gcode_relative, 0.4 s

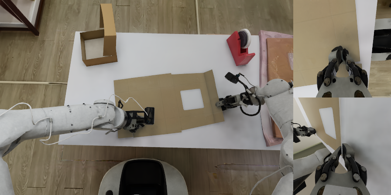R 444 -350 27, -4 71 -70, 9 -70 -71, 2. L 356 3 16, 0 -54 -84, -100 1 -1, 0. Camera 231 -21 881, 28 0 -96, 0 -100 0

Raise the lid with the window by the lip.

T1 G91 G1 X-0.2 Y1.3 Z-0.4 A0.0 B0.0 C0.0 S0.0
T2 G91 G1 X-0.4 Y-0.6 Z0.3
